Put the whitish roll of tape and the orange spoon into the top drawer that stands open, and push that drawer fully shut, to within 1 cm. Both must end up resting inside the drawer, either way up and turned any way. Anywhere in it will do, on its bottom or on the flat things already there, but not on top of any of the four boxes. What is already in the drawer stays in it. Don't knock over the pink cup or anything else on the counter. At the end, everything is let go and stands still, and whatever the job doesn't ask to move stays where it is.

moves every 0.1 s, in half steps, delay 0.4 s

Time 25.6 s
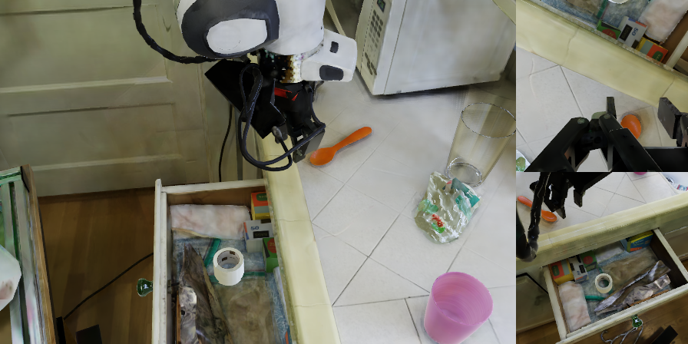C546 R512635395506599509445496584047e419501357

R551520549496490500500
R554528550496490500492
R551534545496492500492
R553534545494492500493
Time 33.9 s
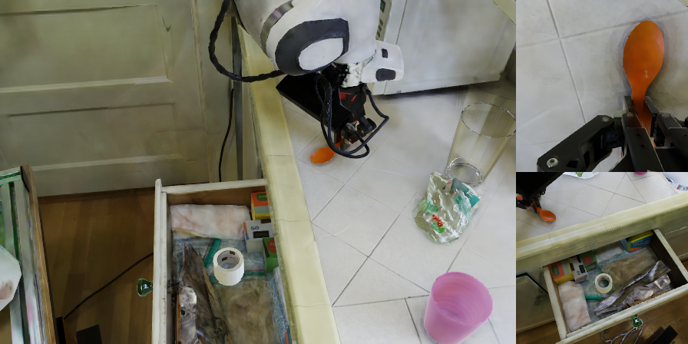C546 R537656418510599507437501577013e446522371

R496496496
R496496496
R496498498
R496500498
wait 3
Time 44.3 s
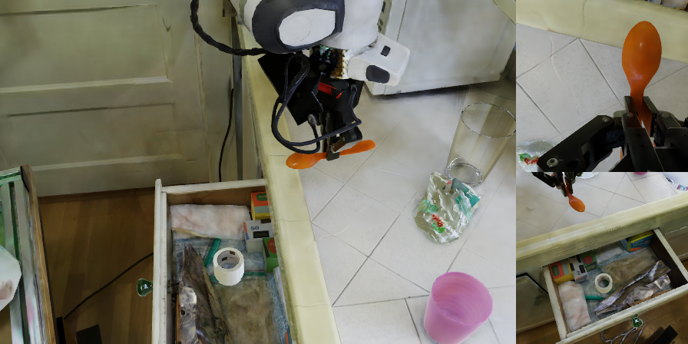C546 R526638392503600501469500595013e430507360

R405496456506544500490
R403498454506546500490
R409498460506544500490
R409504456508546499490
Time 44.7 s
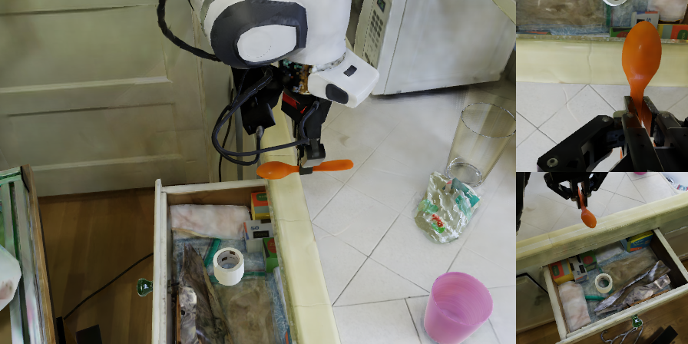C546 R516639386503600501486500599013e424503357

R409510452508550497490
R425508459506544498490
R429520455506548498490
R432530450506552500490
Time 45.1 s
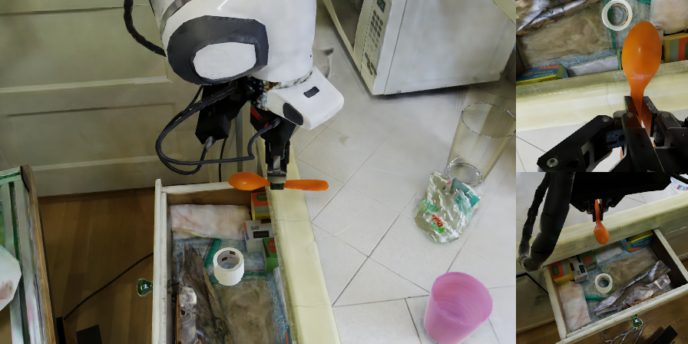C546 R504640379502600501507499600013e416500353

R447524459506542500490
R453538457506544500490
R461548457508550497490
R469542464506544498490
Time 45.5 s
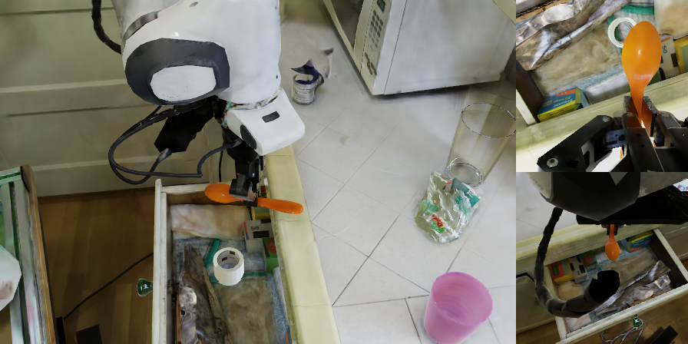C546 R495643373503600501523498597013e411498351

R477560459504544500490
R485572459504546500490
R489570461504544500490
R493582456502544502490
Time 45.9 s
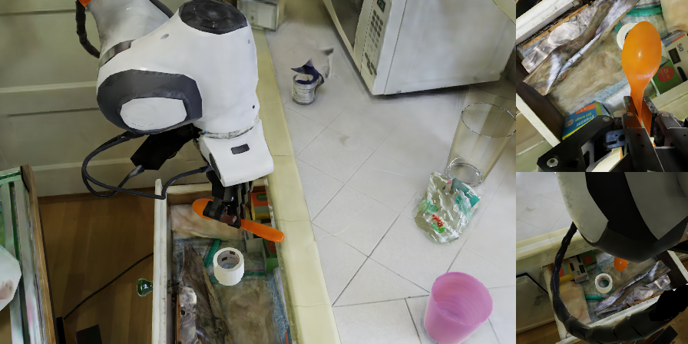C546 R489648367503600503542496591013e411498350

R497588454502542502490
R501584460502538500490
R507590459502540500490
R509596461502542500490
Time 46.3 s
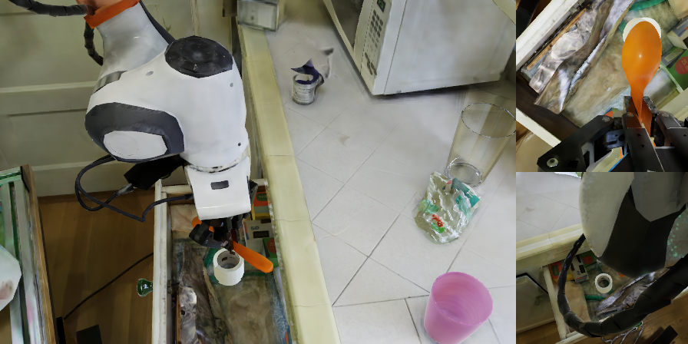C546 R487657362505600504561494579013e419500352

R510588465502538502490
R514594467500534502490
R518598471500530502490
R516592477500526500490
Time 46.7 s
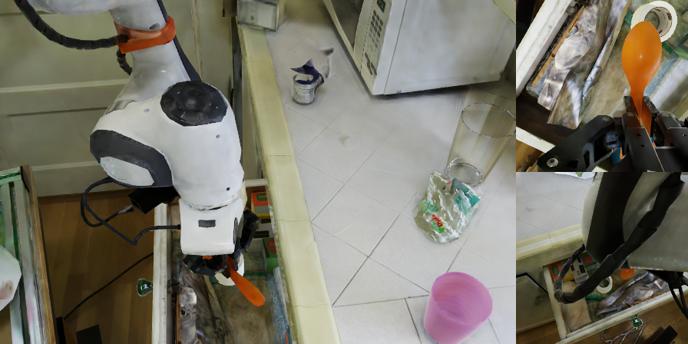C546 R486668356506600505575492566013e431506353

R519596483500520500490
R519594487500514500490
R519588489500510502490
R515574491500508502490
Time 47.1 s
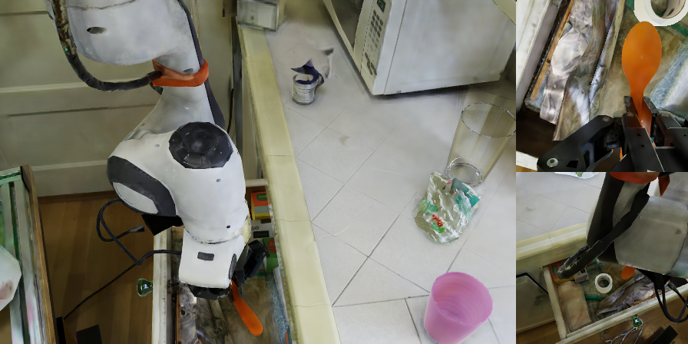C546 R488680352506600504584492554013e444515349

R515562491
R513550491
R509542491
R507536489
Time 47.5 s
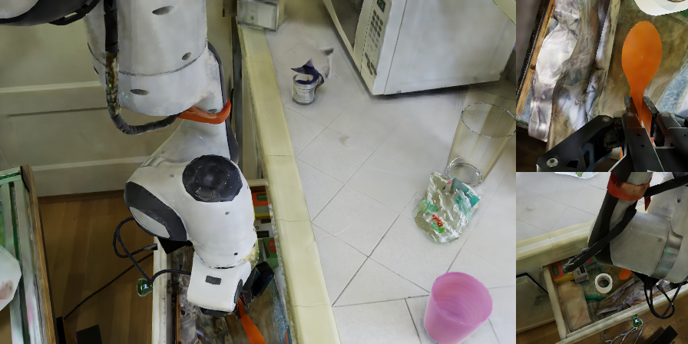C546 R490691351506600505587492549013e455526344

R503532488
R503528488
R501528488
R501526488
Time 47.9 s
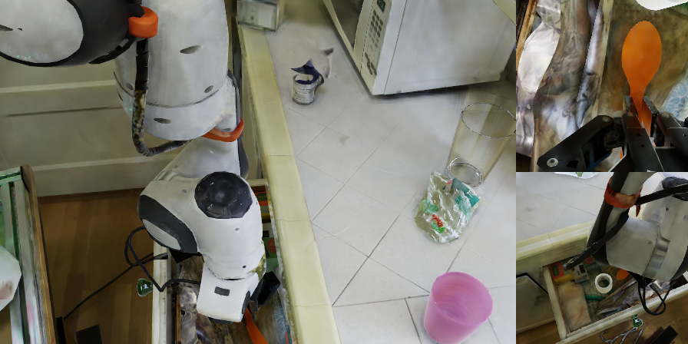C546 R493698352506600505587492548013e459533343

R499522486
R499518486
R497512484
R495510484
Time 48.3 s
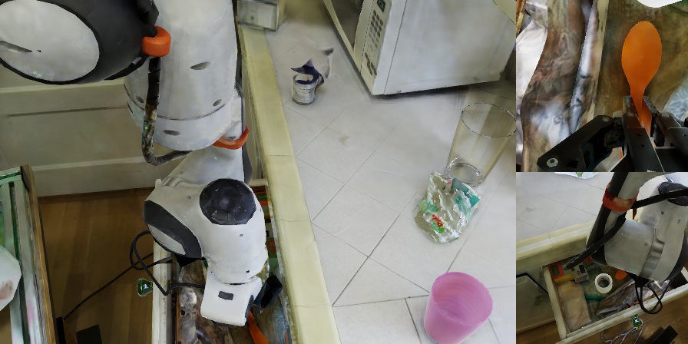C546 R494701352506600505588492548013e461536343

R495508484
R493506484496500500519
R493506484496500500519
R495504488498500500519
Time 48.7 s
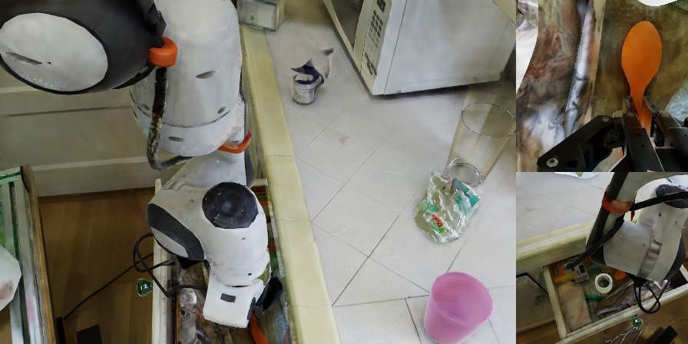C546 R495703353506600506588492548013e462538343

R495502492498500500511
R498500496
hold
hold
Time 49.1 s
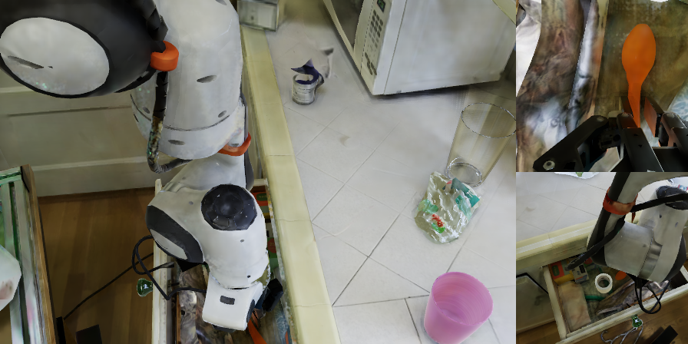C546 R494704351506600505588492548025e463538343

hold
hold
hold
hold
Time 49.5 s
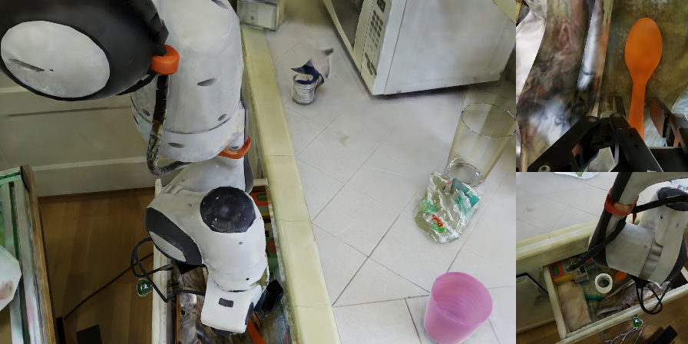C546 R494704350506600504588492548032e463538343

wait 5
R490468499498488504500
R480438497498478506500
R462396497497466510500
R448362500497456514500
R424352499497452518500
R402354503499452520500
R386386504503458522487
R378416500506466524487
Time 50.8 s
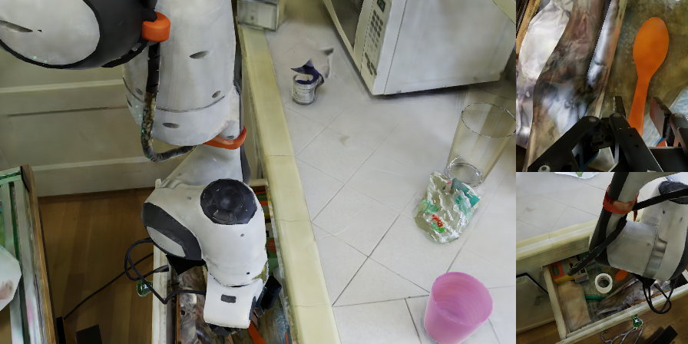C546 R492699349504600502582496558032e459532347

R377440496508470524490
R407460494505480518500
R411468494505480516492
R412472496505480518491
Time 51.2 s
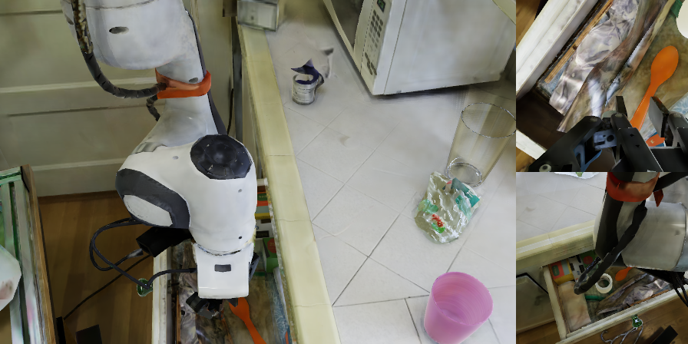C546 R482682349495600500566504575025e444515355

R402474499505478520492
R420476499505482516500
R418478500505480516491
R414480500505478518491
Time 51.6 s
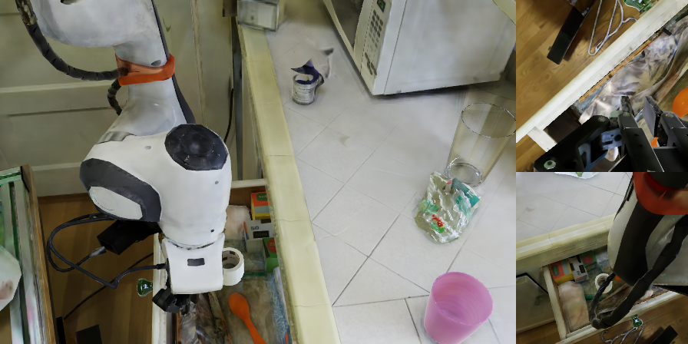C546 R467677348485599500556508582015e435509355

R404482497505476520493
R428484499505482516500
R440508500505474512500
R448534500503466510500
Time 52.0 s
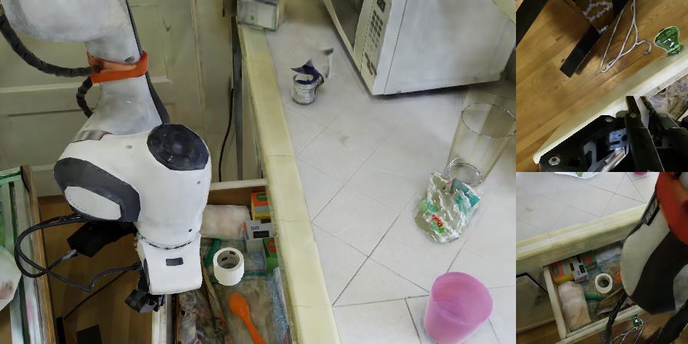C546 R455676347477597499546512588005e431506354

R462564499503458508490
R476590498498456506498
R486592497498462506498
R520584499498468498500
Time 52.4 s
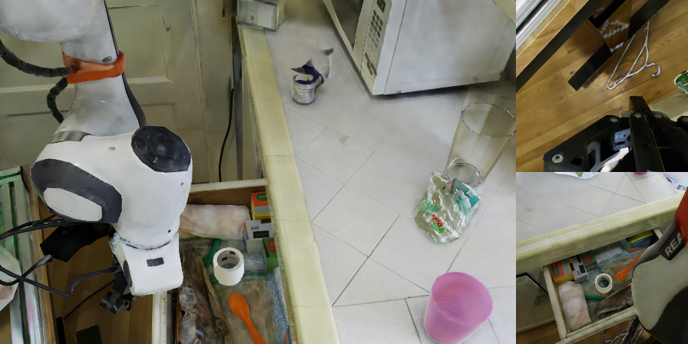C546 R444676346469595497534514593002e430506355

R550574503497474490500
R579554509497480482500
R591536514497484478500
R599522515498486474500
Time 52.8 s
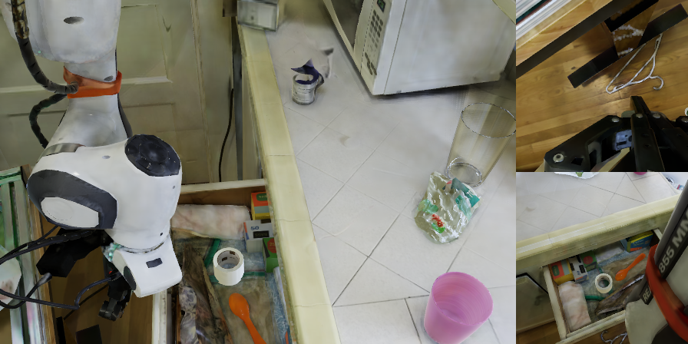C546 R439684346469595491514514598000e439513359

R603514511498488472500
R617514514498488470500
R627514513498488468500
R621514514498490470500
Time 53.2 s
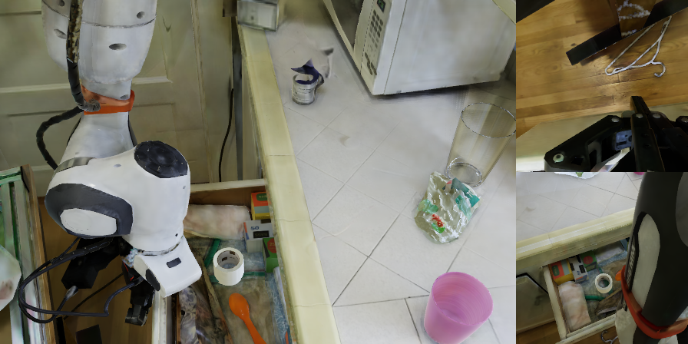C546 R447690347477596487506515599000e447520364

R619514514498490470500
R621514514498490470500
R613512512500490472500
R617512512500490472500
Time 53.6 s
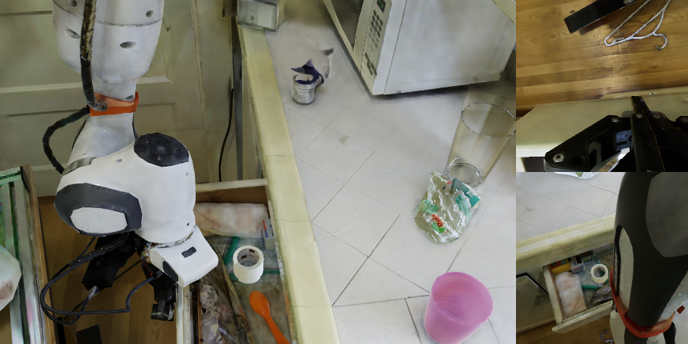C546 R459691348491598485502515599000e448522367

R621510512500490470500
R617510512500490472500
R619510512500488470500
R615510512500488472500
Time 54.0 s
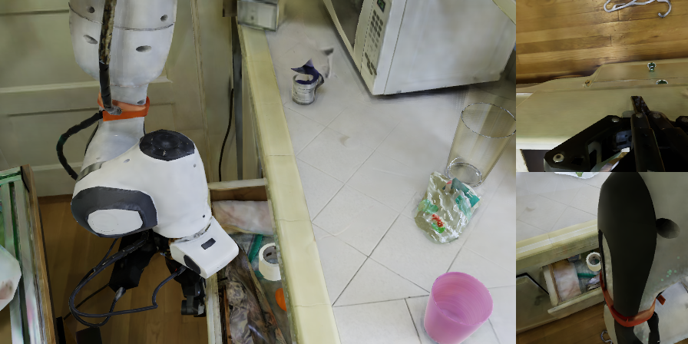C546 R474691351506599485500515599000e450526370

R607508513500490474500
R591508510501492478500
R581508509503492482500e526536492
R569508507503494484500e523532490
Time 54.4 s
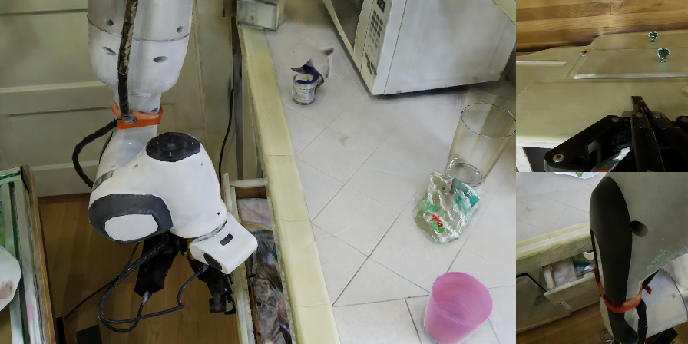C546 R486692352518597485498515599000e452530372

R561508506501494486500
R554506504501496488500
R550506503501496488500
R548506503501496490500
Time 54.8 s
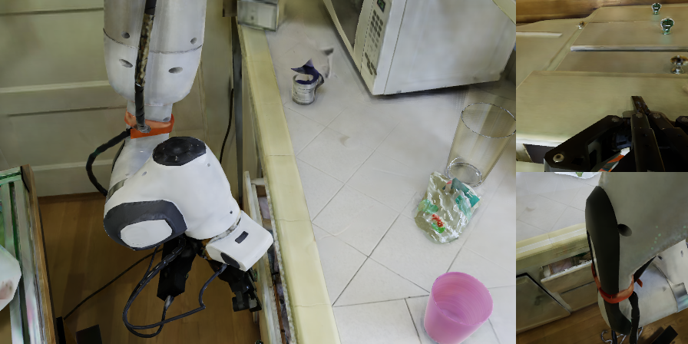C546 R497692353529595486495516599000e455534373

R546506503501496490500
R546506501503496490500
R542506501503496492500
R538506499501498492500
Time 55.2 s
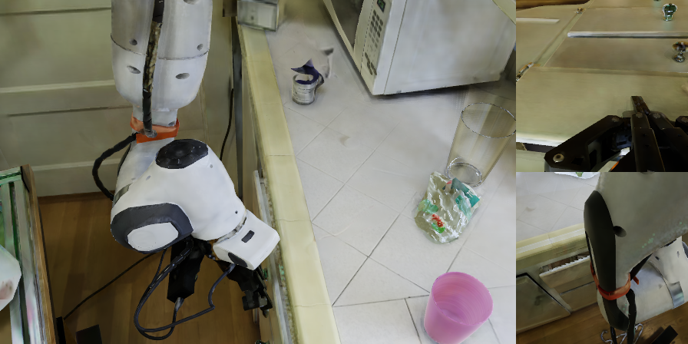C546 R502692354534593487494516599000e457536373

R532506500502498494500
R528506498
R526504498
R526504498
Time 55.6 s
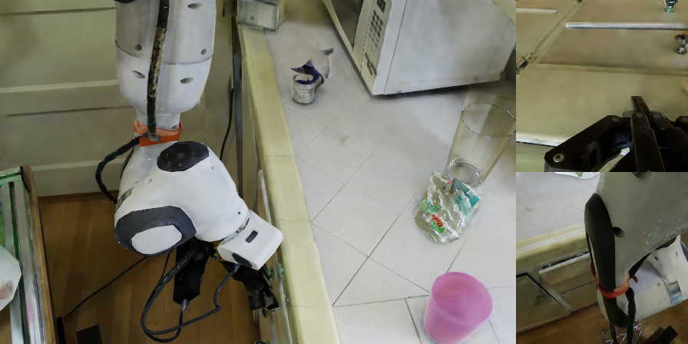C546 R504692355536592488493516599000e457538373

R526504498
R526502500
R526502500
R526502500
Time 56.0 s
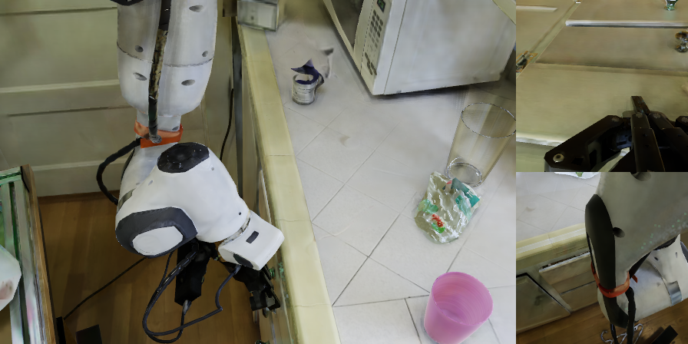C546 R505692355537592488493516599000e458538373

R502488498506498500500
R478474496510496503500
R468462494512496503514
R455452493515498507513
R448444498513498509530
R444440502511498511521
R442440504511498511538
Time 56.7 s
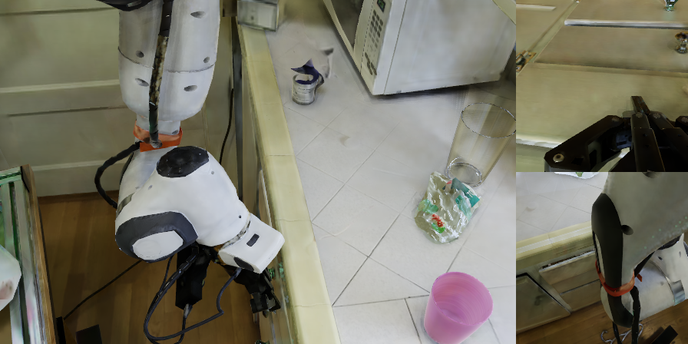C546 R505692354537592490491514599001e458538370

R440442506511498513531
R438444504509498513540
R440444500509498515532
R440444500509498515540
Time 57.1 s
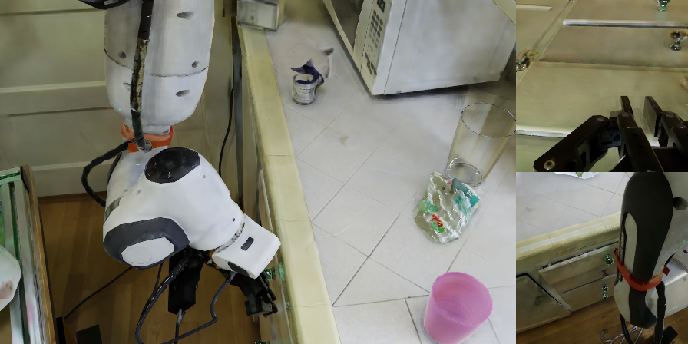C546 R503687353537593495490509599025e457532362

R440442500509498515533
R448454500507500512524
R454468501505500510515
R460482505503502510506
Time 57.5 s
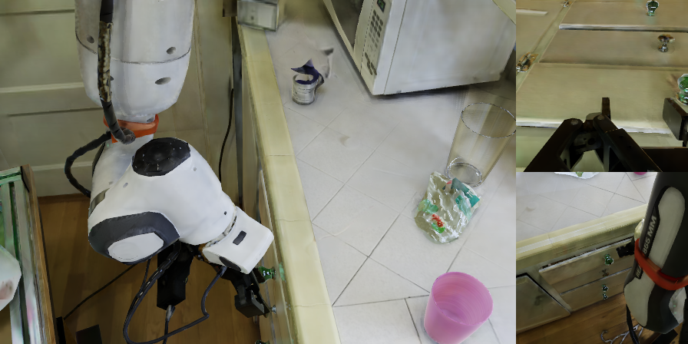C546 R499680353534594500488504599060e453525357

R464492508503500510500
R466494508501502508500
R468496506501502508500
R474494504500502506500
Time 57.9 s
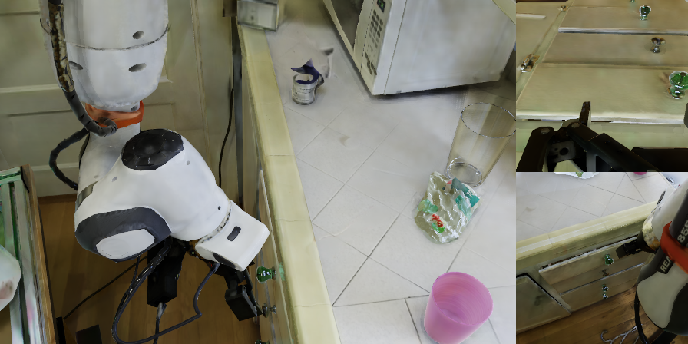C546 R496675352533594503487501599089e448518351

R484492501
R492494499
R498496498
hold
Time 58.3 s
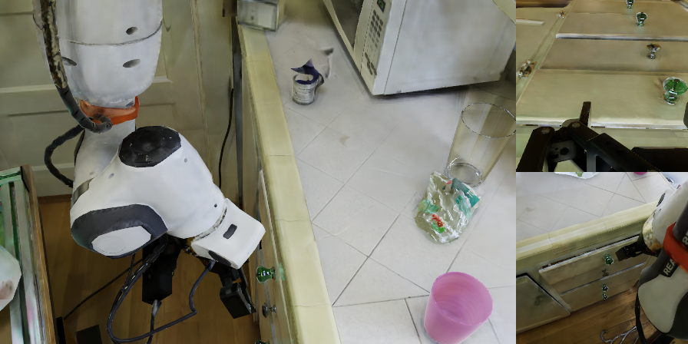C546 R494675353531595503486501599088e447517351

hold
R504504500
R504504500
R504504500
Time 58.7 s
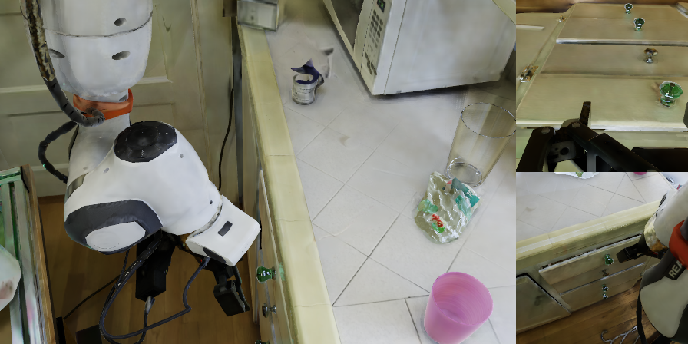C546 R491674353529596503486501599088e444515351

R504504500
R504504500
R504504500
R504504500
R504504500
R504504500
R502504500
R502504500
R500504500
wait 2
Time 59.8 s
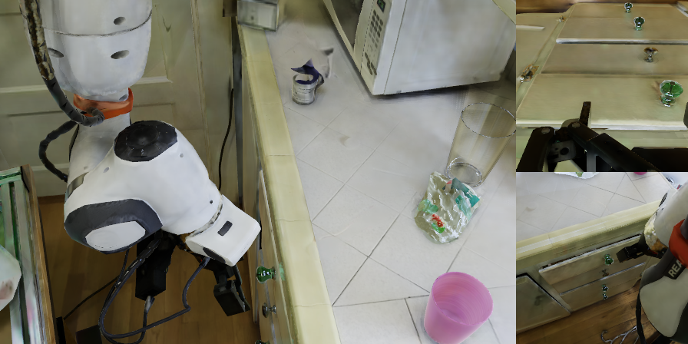C546 R492673353529596503487500599088e444515351

hold
hold
hold
hold
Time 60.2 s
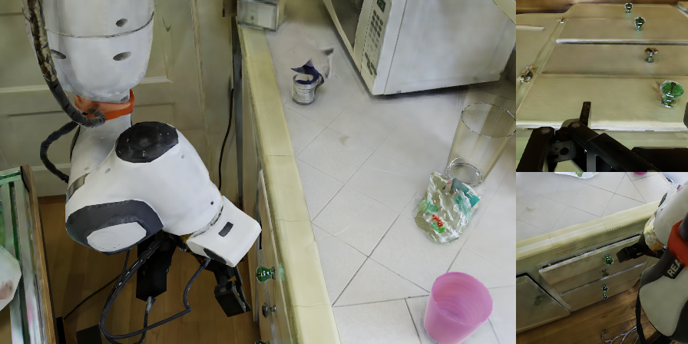C546 R492674353529596503487500599088e445516351

hold
hold
hold
hold
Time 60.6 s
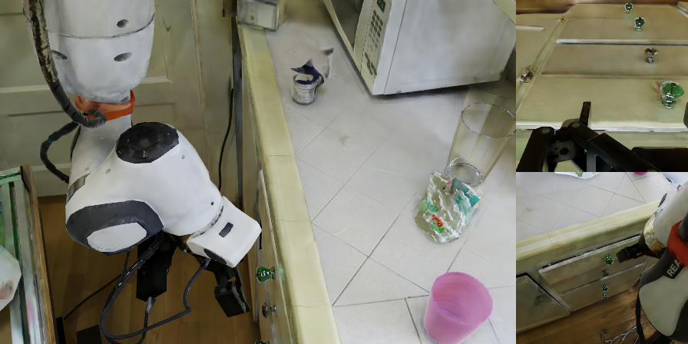C546 R492674353529596503487500599088e445516351

hold
hold
hold
hold
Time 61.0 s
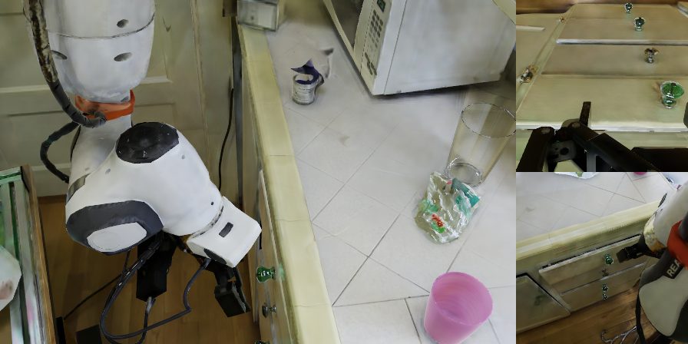C546 R492674353529596503487500599088e445516351

hold
hold
hold
hold
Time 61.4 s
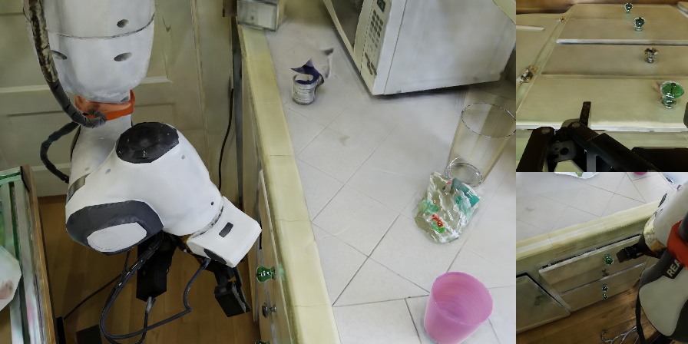C546 R492674353529596503487500599088e445516351

done
